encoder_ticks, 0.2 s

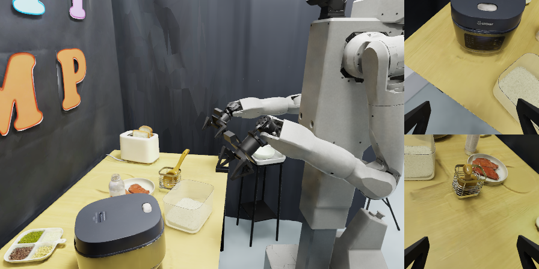R joints 14 -42 -1 107 -11 -14 38, 529 -300 237, 66 58 -48, 73 -64 25, 89. L joints -11 4 -7 -127 40 54 -59, 494 249 293, 70 32 -64, 42 -91 1, 89. Torso joints -195. Base. Head 0 56. Camera 587 1064 725, -1 -94 -34, -100 1 0
2209,1576,2039,3263,1928,1891,2481,89,1925,2094,1971,604,2508,2664,1378,89,-195,0,0,2048,2048,2686

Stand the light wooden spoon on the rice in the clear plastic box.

2209,1576,2039,3263,1928,1891,2481,89,1925,2094,1971,604,2508,2664,1378,89,-195,8,5,2054,2048,2686
